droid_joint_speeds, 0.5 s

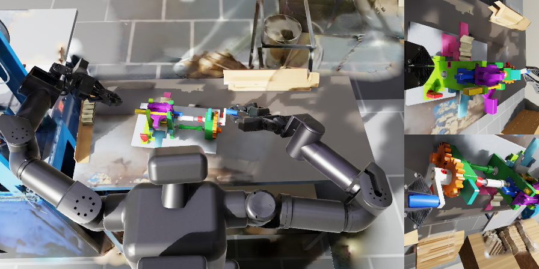R joints 73 -83 -73 -138 -24 13 27, 443 -198 181, 61 58 -54, 70 -9 71, 19. L joints -103 57 -111 -65 65 -10 -84, 510 247 169, -10 -81 -57, -99 12 0, 0. Camera -323 -65 1276, 52 -1 -85, -2 -100 0

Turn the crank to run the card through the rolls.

[0.01, 0.12, 0.00, -0.14, 0.03, 0.03, 0.01, 0.95, 0.00, 0.00, 0.00, 0.00, 0.00, 0.00, 0.00, 1.00]
